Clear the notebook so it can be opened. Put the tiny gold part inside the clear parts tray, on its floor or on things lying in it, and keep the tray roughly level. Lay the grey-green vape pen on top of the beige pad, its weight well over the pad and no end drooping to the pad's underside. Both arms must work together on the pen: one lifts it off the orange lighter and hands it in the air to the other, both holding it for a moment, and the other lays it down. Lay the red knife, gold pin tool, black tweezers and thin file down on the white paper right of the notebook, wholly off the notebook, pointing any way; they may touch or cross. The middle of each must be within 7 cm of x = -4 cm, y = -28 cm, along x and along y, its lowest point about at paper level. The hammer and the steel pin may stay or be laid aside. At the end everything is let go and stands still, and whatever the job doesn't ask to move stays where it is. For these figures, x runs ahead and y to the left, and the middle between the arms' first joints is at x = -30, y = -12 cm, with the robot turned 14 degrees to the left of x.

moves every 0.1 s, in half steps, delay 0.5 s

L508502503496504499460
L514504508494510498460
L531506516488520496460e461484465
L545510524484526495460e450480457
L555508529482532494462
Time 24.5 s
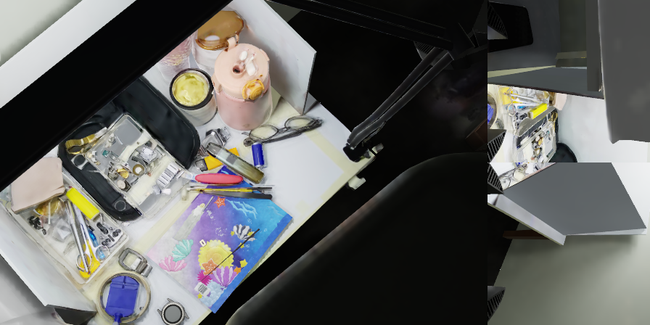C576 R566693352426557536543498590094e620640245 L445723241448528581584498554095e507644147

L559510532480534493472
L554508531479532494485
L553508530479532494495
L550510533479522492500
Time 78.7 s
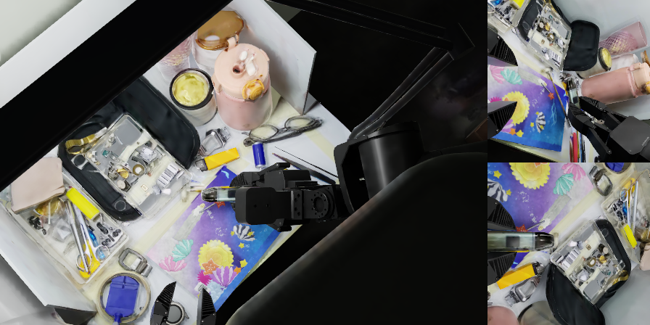C576 R500735293439577517493473596024e610646290 L482727257510550586592527473041e446635153

R498490463516464505490 L515496504508524516500
R501494463515466504490 L516496505508524513500
R500494470513470502490 L515496504506522512500
R501496478509478502490 L510498503506514509500
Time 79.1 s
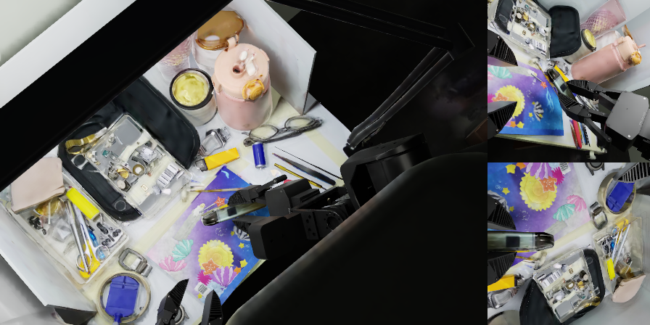C576 R500734285434574510470461587024e611643294 L486726257521547586583539459041e444635155

R500496483507484500490 L508498503504510508500
R500498483507484500490 L509498502504510505500
R499496484506486502490 L506496505502508504500
R498498489506488502490 L508498503502508504500
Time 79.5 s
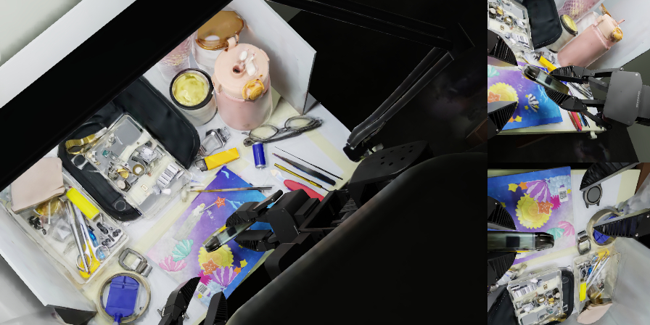C576 R500732278430571501452451573024e610641298 L489726258530545584570549448041e443635157

R500500490506490502490 L508498503502506504500
R500498490504490501490 L506498502502506504500e507504498
R501498488506490499490 L508498503502508504500
R499496494504492501490 L508498503
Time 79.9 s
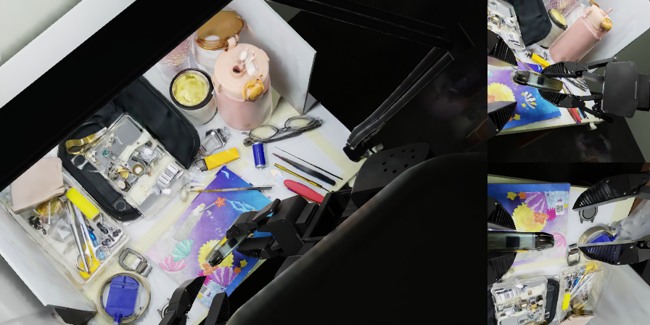C576 R499731275429571497445448565024e610640300 L490725258534545583565553445041e442635158

R499498494 L503500502
hold
hold
hold
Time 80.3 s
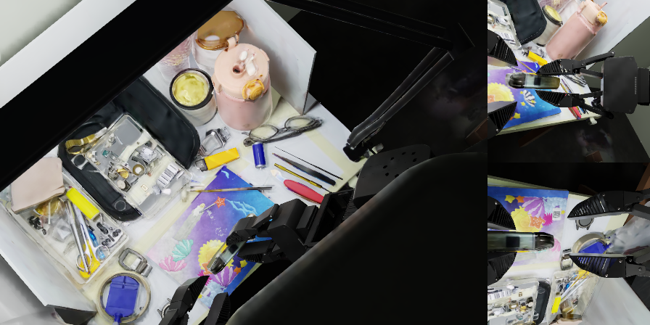C576 R500731273429571495440445558024e609640301 L491725258537545582561555443041e442635158

hold
hold
hold
L502502507
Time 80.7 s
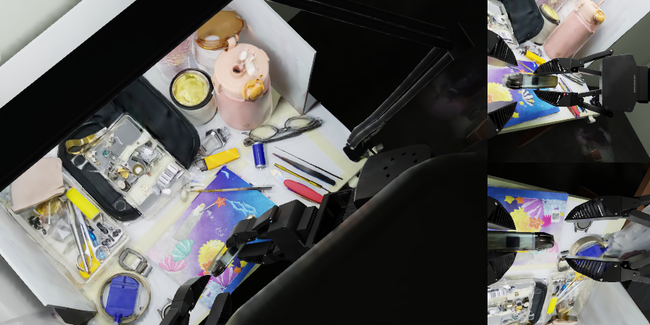C576 R500730272429570494439445557024e609640302 L492725258537545581560555442041e442635158

L504504511
L509508522
L509512527
L506508522
L502510517
L504510515
L505506516
L503506512
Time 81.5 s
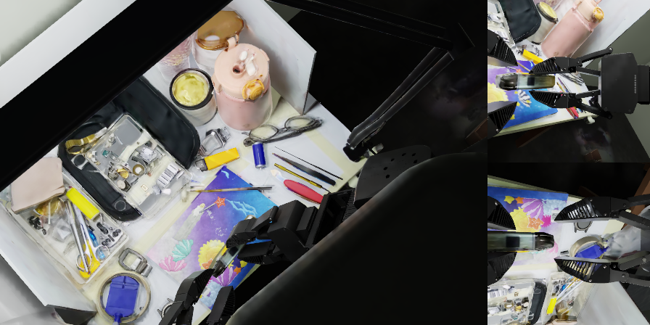C576 R500730272429570494440444557024e609640302 L494726262538544581560555442041e444637160

L502508511
L503508510
L503506510
L502504507
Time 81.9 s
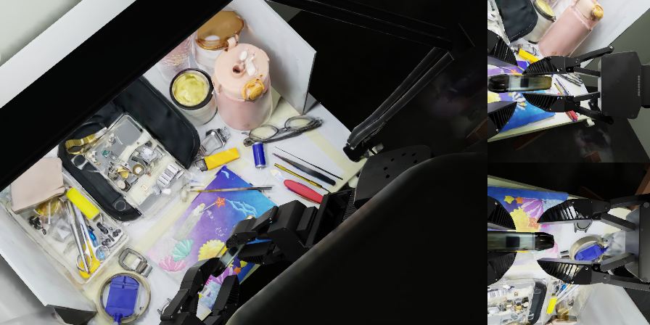C576 R500730272429570494440444557024e609640302 L495728265537544581560555442041e445640162

L500502503500498500460
L497502500500498500460
L498502499500500500469
L499500502500500500477
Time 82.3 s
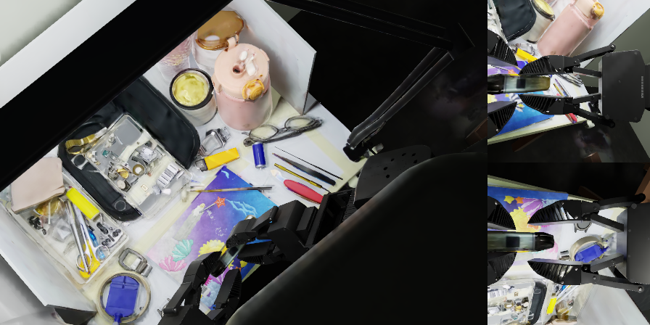C576 R500730272429570494440444557024e609640302 L496729267537544582560555442041e446641164

L497500500500500500476
L499500502500500500476
hold
hold
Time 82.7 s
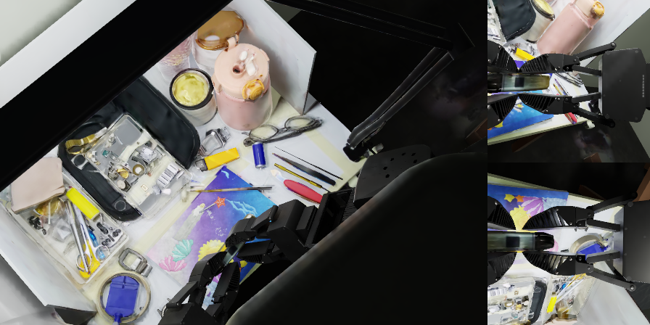C576 R499730273429570494440444557024e609640302 L496729268537544582560556442024e446642164

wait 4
R501500498500500500518
R501500498500500500518
R514490501500500500516
R524478508500500500507
R539468515 L501498496501496498490
R550458517 L499494494502492497490
R544464515 L502496491500492497490
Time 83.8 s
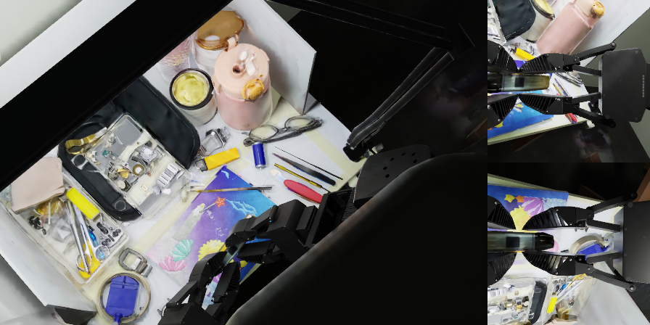C576 R500731272429571493439445557035e610639302 L496729268537544582560556442024e446642164

R533470513 L494490491500484493490
R526472512 L487482490504474488490
R516484509 L478488496505470484490
R502494507 L469494504505468484490
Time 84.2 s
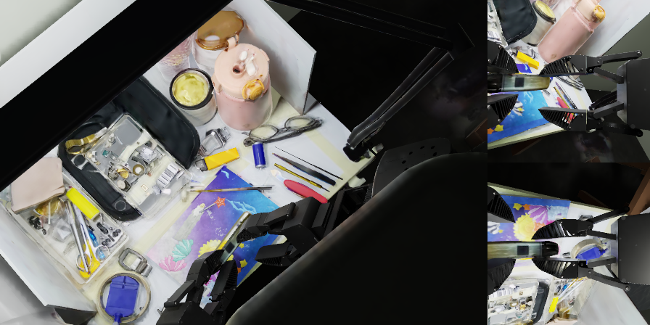C576 R506726273430571493439445557041e614635304 L495728269536543583562556445024e446642164

R497496508 L458498519506466485490
R497498508 L459500524506466485490
R497498508 L455502526506466485490
R498498506 L456502525505468484490
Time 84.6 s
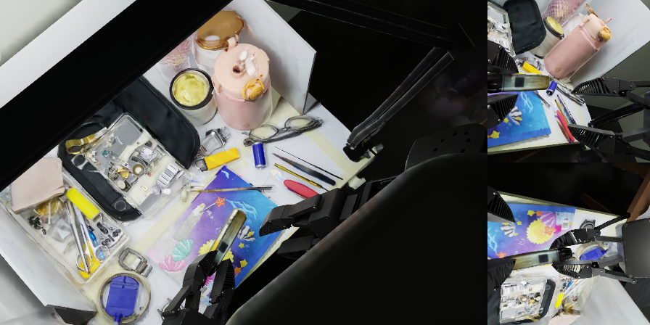C576 R514720274430571493439445557041e620627307 L492725268523538589575552458024e449642161

R499500504 L455504523505468484490
L453502525506466485490
L455502526506466485490
L455500526506466485490
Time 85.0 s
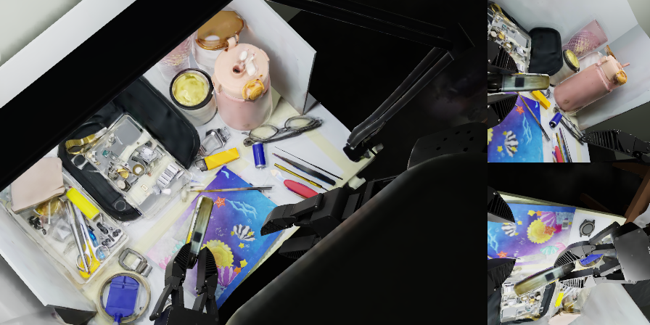C576 R514720274430571493439445557041e620627307 L482725273503532595588544482024e454645162

L453500525506466485490
L453502525506466485490
L449502527506466485490e543520520
L445502526506468485490e540520523
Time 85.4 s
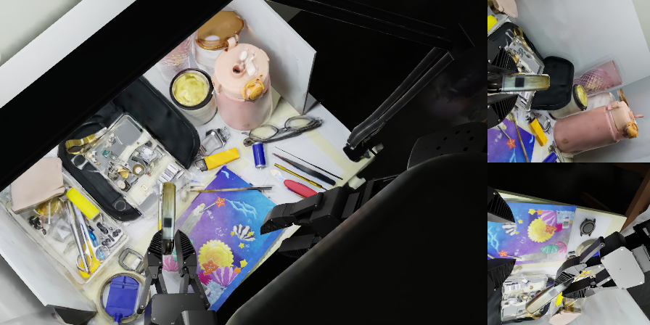C576 R514720275429571493439445557041e620627307 L471725279483529594594534507024e459650165

L439506521505470486490
L434510518504470488490
L445506516504478491490
L444504518504480491490
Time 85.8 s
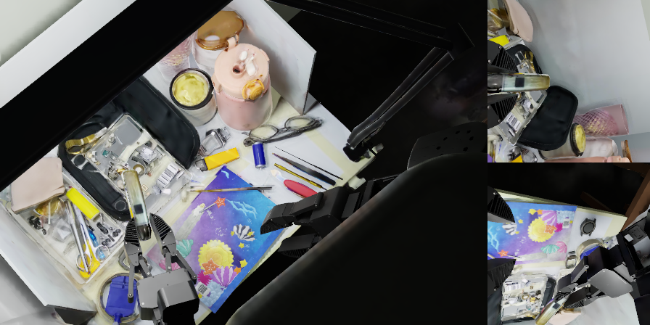C576 R514720275429571493439445557041e620627307 L462725284465527590593525529024e465653169

L435508516504478491490
L436504519506478492490
L437508517504478491490
L442508517504480491490
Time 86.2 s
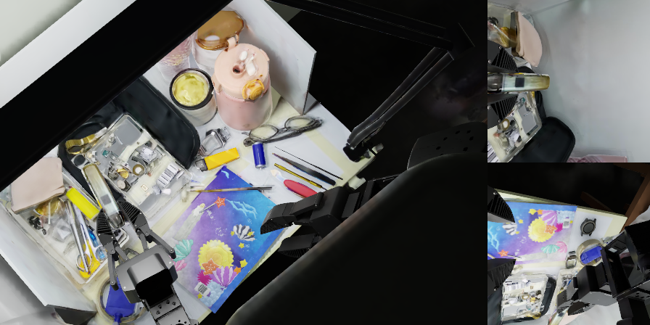C576 R514720275429571493439445557041e620627307 L448727289448529580585514551024e471657176

L450504517505484494490
L464504511502490497490
L474508511502492497490
L480512510502494497490
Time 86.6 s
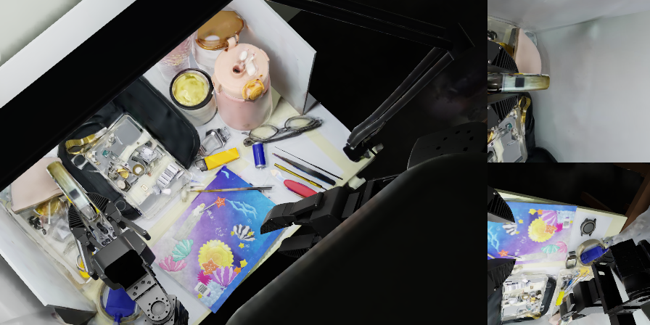C576 R514720275429571493439445557041e620627307 L435729292437531571576506564024e473658183

L483512510
L484510505500496500490
L486506505
L491504506501498498490e488496519
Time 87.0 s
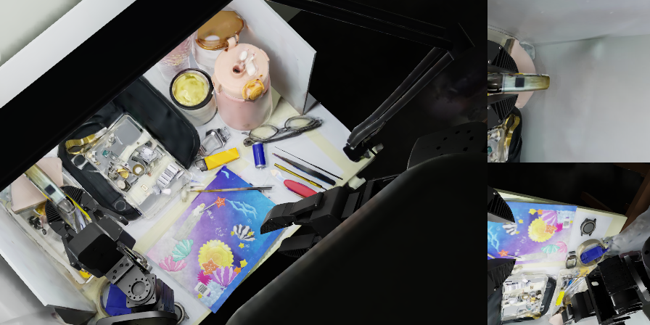C576 R514720275429571493439445557041e620627307 L427731294432532566570502571024e474659189

L493502502e486496512
L496502505
L498508503
L499510504
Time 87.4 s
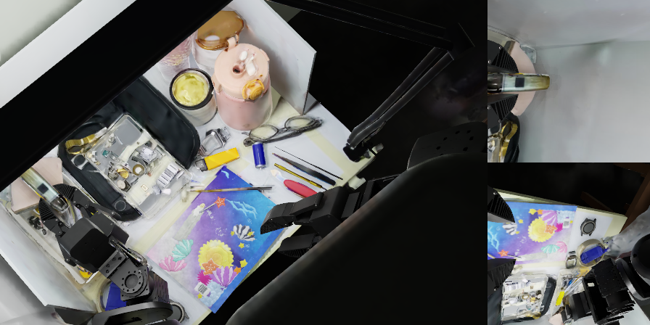C576 R514720275429571493439445557041e620627307 L424733296431533564568501573024e475659194

L499506504
L499502502500500500514
L500500500500500500512
L500500500500500500511
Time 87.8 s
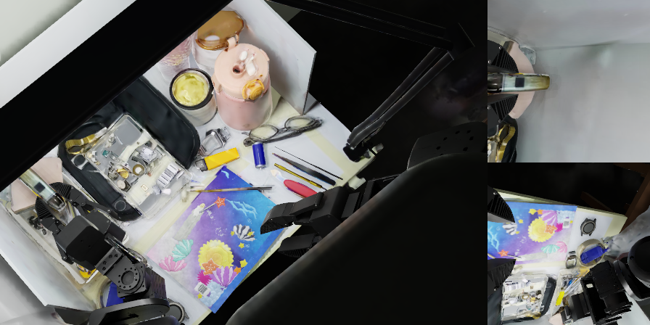C576 R514720275429571493439445557041e620627307 L422734296430533564568501574024e474658197

Le489498504
Le489498504
hold
hold
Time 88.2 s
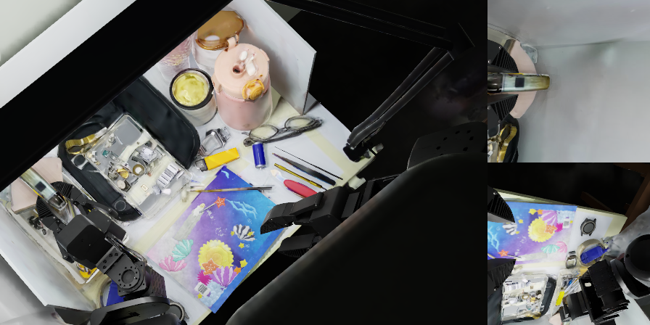C576 R514720275429571493439445557041e620627307 L422735297430533564568500574032e474658199

L500502497
L501502498
hold
hold
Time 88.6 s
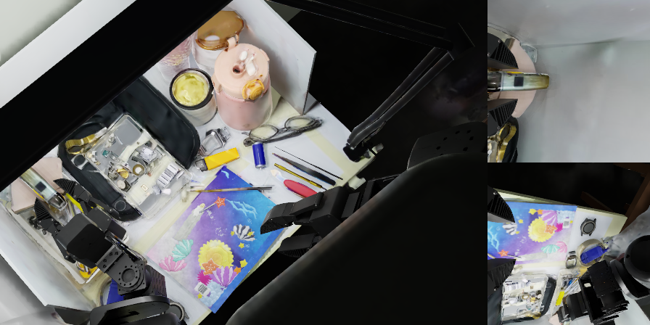C576 R514720275429571493439445557041e620627307 L422735297430533564568500574036e473658199

hold
hold
hold
L505494494
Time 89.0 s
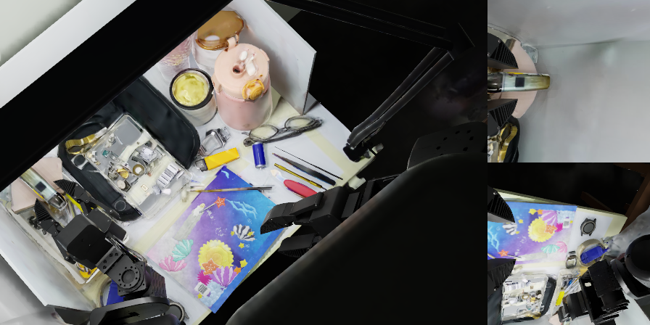C576 R514720275429571493439445557041e620627307 L423735297431533564568500573036e473658199

L512488487
L532476474
L547464465
L553460463
L555458464
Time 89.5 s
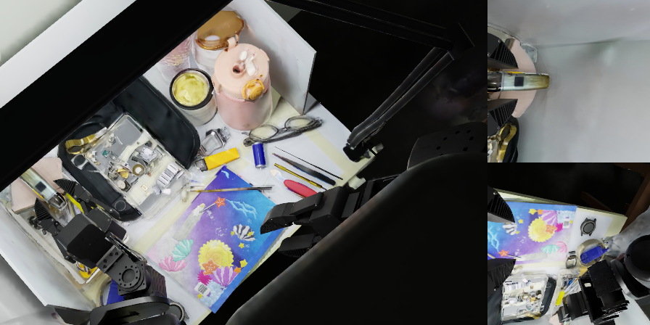C576 R514720275429571493439445557041e620627307 L422734296430532564567501574036e472658197

L543470473
L530480483
L516492492
L507498498
